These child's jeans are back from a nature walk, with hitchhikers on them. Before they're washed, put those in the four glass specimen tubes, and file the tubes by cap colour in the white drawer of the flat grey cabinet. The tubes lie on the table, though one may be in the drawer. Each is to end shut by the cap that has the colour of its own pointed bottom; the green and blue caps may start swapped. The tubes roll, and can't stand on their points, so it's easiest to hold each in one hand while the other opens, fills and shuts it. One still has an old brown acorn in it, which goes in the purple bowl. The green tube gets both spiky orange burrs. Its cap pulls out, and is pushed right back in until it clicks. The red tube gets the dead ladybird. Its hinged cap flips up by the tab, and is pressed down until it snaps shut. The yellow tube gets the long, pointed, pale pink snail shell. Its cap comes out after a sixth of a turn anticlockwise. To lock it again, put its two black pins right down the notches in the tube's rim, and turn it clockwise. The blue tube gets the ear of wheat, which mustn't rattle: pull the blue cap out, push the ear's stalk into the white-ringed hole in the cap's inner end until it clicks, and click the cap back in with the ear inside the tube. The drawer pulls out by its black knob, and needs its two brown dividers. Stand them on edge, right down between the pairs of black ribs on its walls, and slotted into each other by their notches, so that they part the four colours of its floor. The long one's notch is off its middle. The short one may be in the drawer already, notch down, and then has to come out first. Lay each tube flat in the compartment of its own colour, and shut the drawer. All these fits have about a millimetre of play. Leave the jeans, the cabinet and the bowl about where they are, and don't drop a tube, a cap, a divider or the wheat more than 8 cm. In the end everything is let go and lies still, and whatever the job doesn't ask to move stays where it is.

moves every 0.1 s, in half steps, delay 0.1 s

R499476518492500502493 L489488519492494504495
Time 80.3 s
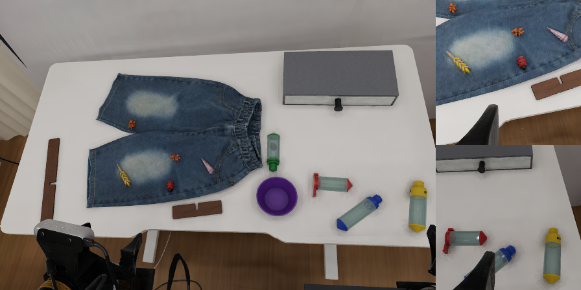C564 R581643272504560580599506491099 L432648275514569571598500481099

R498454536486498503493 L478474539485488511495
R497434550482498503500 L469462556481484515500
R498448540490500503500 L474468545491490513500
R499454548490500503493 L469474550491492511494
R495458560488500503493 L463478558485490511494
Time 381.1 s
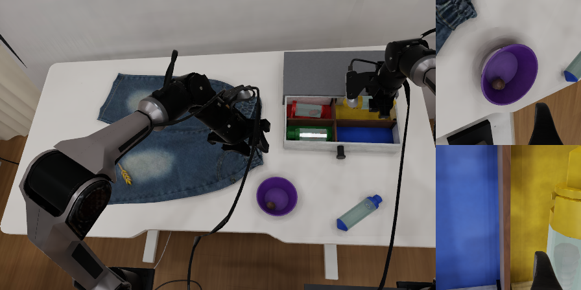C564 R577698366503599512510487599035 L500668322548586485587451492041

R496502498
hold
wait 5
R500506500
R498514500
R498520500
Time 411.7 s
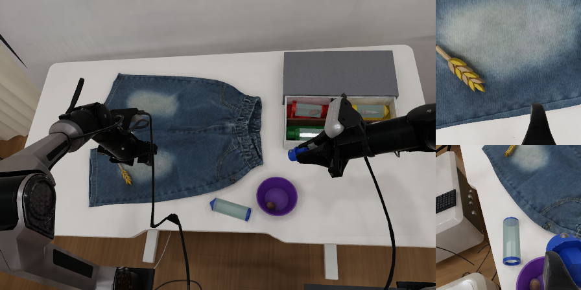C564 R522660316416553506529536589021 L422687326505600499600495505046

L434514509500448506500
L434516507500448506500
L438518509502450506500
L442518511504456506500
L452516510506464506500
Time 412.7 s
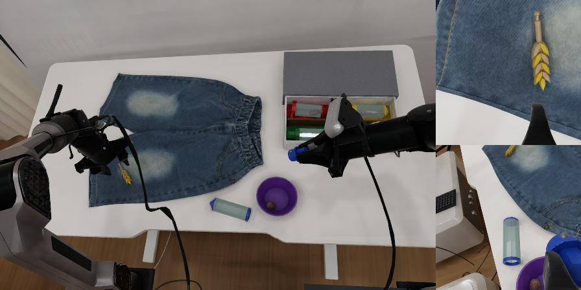C564 R522660316416553506529536589021 L407693326501600497587501549046

L478512505504486502500
L478512505504486502500
L482510505504488502500
L486506507504494502500
L490504507504496502500
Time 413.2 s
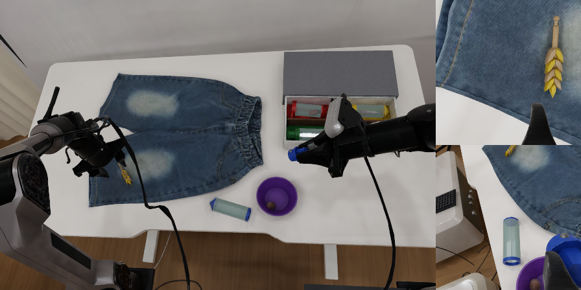C564 R522660316416553506529536589021 L404694325501600497583501556046

L490502507506498502500
L490502509506498502500
L492502506
L494502504
hold
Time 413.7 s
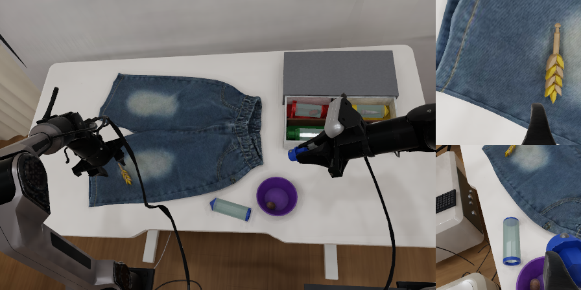C564 R522660316416553506529536589021 L403695327500600499582500557046

hold
hold
hold
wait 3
L502528502
L504552504
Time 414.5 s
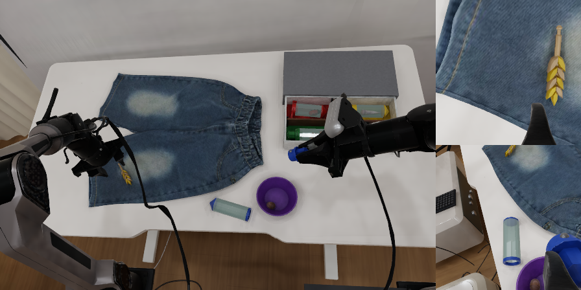C564 R522660316416553506529536589021 L403697326500600500582500557046

L504562506
L504552504
L504542506
L504534504
L504530504
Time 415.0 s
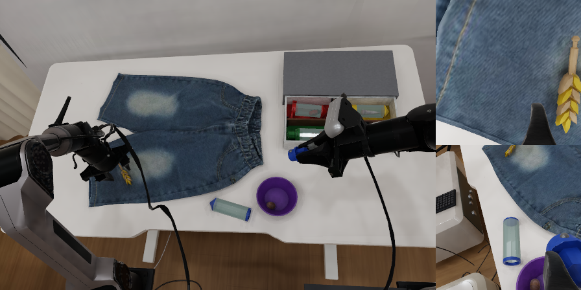C564 R522660316416553506529536589021 L403706327500600499582500557046

L506526502
L506522502
L506520502
L506520502
L506520502
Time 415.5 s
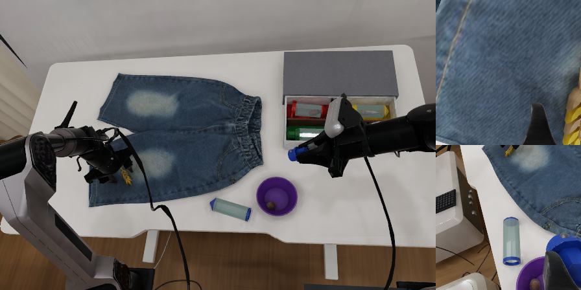C564 R522660316416553506529536589021 L403711327500600500582500557046

L506516502
L506510502
L506504502
L506502502
L506502502
L506502502
L506502500
L504502500
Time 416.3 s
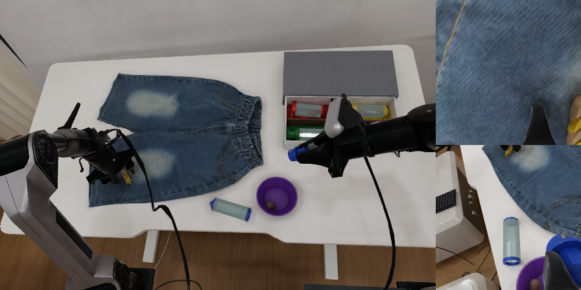C564 R522660316416553506529536589021 L403712327500600500583500556046

hold
hold
hold
hold
L500502498498498500460
L500502498498498500460
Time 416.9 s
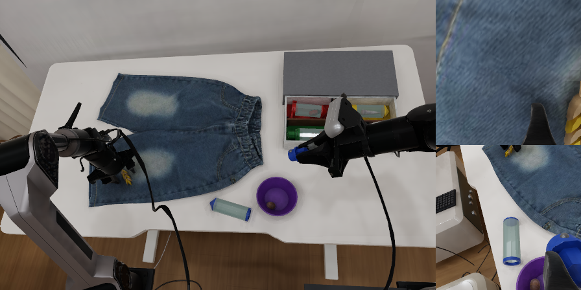C564 R522660316416553506529536589021 L404712327500600500583500556032

L500502498498498500468
L500502500498500500485
L500502500500500500485
L500502500500500500485
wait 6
R484522503496492498490 L502470500500502500490
R468542504492484496490 L506440500
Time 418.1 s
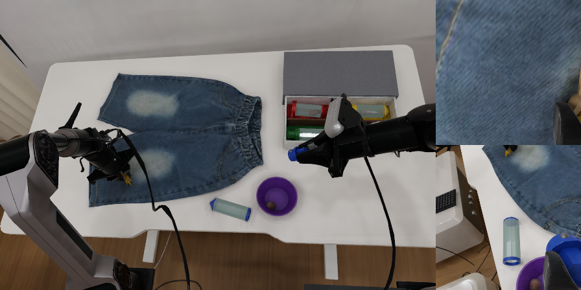C564 R522660316416553506529536589021 L404712327500600500582500557016

R456558504490478497490 L506416502500504500490
R452568499490474495490 L522426509504514496490
R450572495492472496490 L537450514508524494490
R454566492492476496490 L545470514508528492490
R472542495496484498490 L557478515509534489490
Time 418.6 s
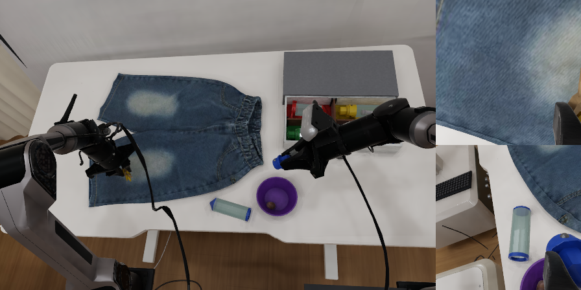C564 R512673316418556488516542589021 L410704328503600500588498548016

R486520497498492500490 L567478513511540487490
R496508500 L575478510513544487490
R498504500 L577478510515546487490
R498504502 L577476510515546487490
R498504502 L575476512517546487490
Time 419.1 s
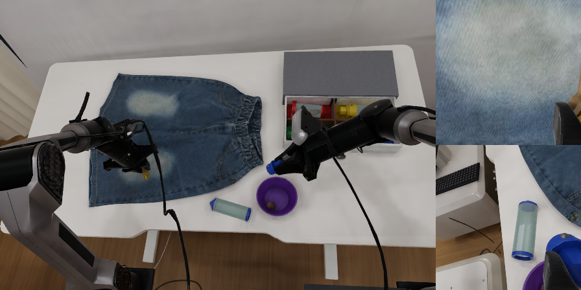C564 R510675315418556485513543589021 L425703329513599501597487520016

R498504500 L575476510519546489490
L575476508521546489490
L574474506521544489490
L574472504521544489490
L572472502521544489490
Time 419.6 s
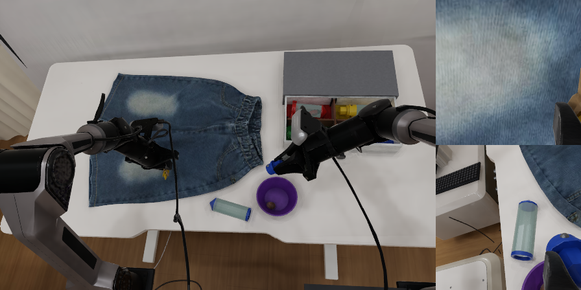C564 R510676315418556485513543589021 L441701329523597505597478487016

L572472500523544489490
L572472498523544489490
L570472496523544489490
L570470494525544489490
L568470492525544489490
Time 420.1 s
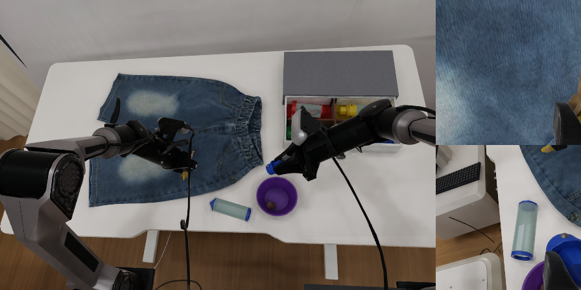C564 R510676315418556485513543589021 L456699326532594507585474455016

L568470490526544491490
L567470488526544491490
L565468485528544491490
L565468483527544489490
L563468481527542489490
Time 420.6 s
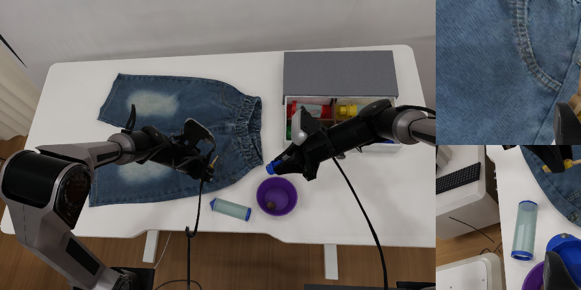C564 R510676315418556485513543589021 L472697321542591508562478425016

L561468481528542491490
L559468477530542490490
L559468475530542490490
L557468473530542490490
L553468475528538491490
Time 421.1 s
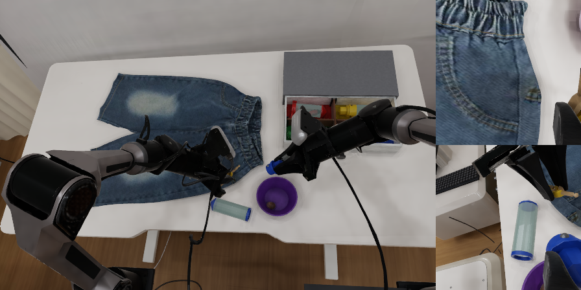C564 R510676315418556485513543589021 L484694315549587508536489407016

L537472484522528493490
L530470492518518493490
L528468499514512495490
L526468501512508495490
L524468505512506495490
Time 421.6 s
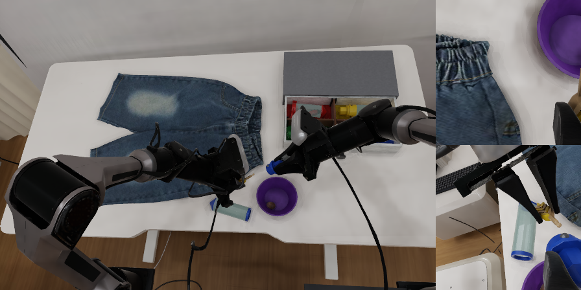C564 R510676315418556485513543589021 L490692311551586508524495403016

L522466509512506495490
L521466511512506495490
L521466511510506495490
L521466511510506495490
L519468511510504493490
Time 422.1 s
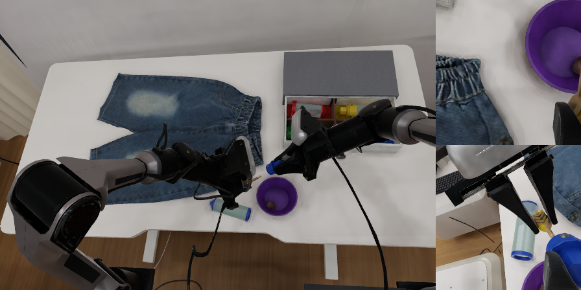C564 R510676315418556485513543589021 L493691311551585508520497402016

L513470511510502493490
L509472512508502496490
L507472514508500496490
L505474514508500496490
L505474512508500494490
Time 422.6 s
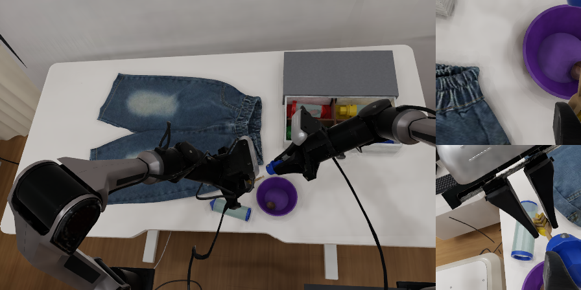C564 R510676315418556485513543589021 L494690310551585508519497402016

L505474512508500494490
L503480512506500496490
L500488508
L500494506
hold
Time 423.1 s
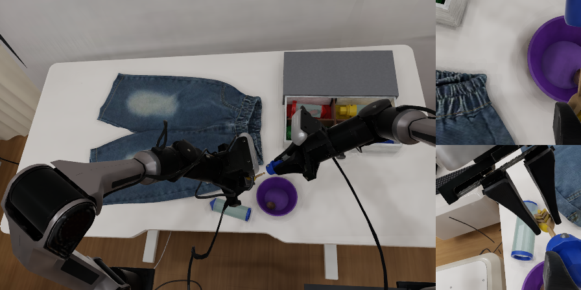C564 R510676315418556485513543589021 L495687312553584511519500402016

hold
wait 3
L506494500
L512490499500500504490
L512490499
L508496496
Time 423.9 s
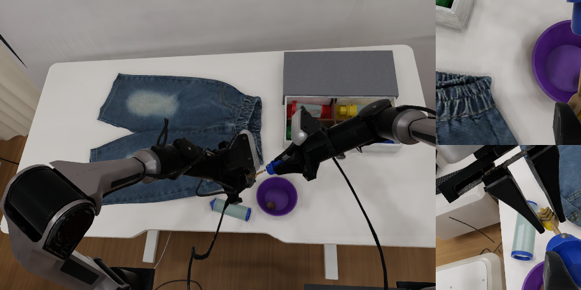C564 R510676315418556485513543589021 L496686313553584511519501402016

L504500496
L502502496
L502500496
L502500496
hold
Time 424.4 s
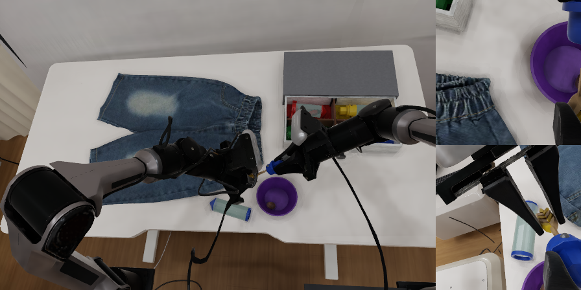C564 R510676315418556485513543589021 L496686312552585511519501402016

hold
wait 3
L502500502
hold
L504498502
L506496502
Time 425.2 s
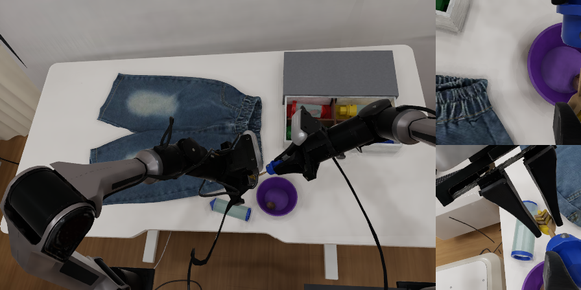C564 R510676315418556485513543589021 L497686312552585510519500402016

L508496504
L508496504
L508494504
L508496504
L508496502
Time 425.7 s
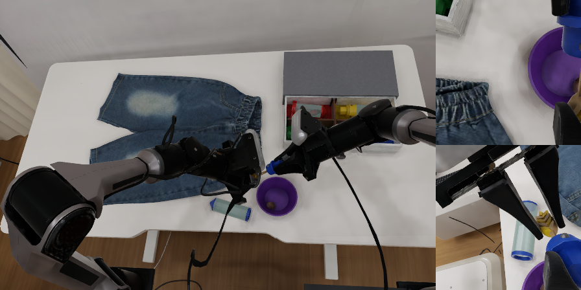C564 R510676315418556485513543589021 L498685313552585511519501402016

L506498502
hold
hold
hold
L506496502
L512494503
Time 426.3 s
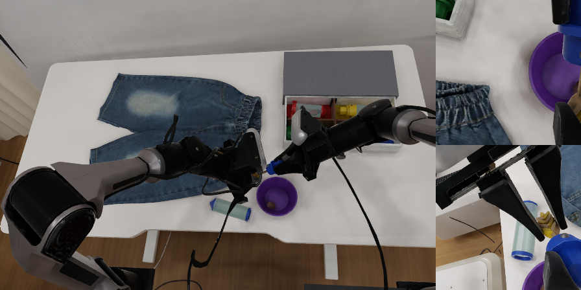C564 R510676315418556485513543589021 L499684313552585511519501402016

L514490503
L516490503
L514492501
L506496500
L506496500
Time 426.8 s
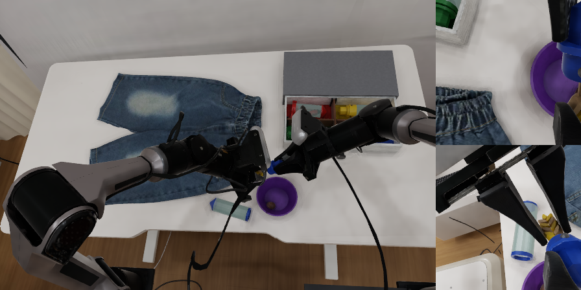C564 R510676315418556485513543589021 L500683313551585512519502402016

L506498500
L506498500
L506496500
L506496500
L504496500
L504498500
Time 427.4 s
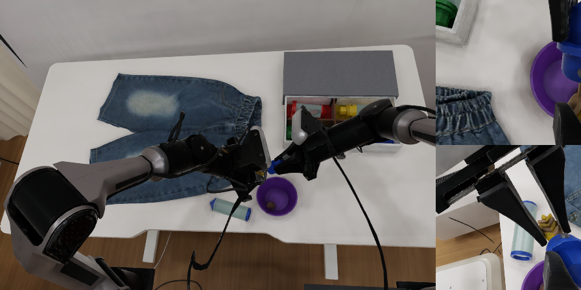C564 R510676316418556485513543589021 L500683313551585511519501402016

L504496500
L504498500
L502498500
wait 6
L502498500500500498521
L502498500500500498521
L500498500500500500516
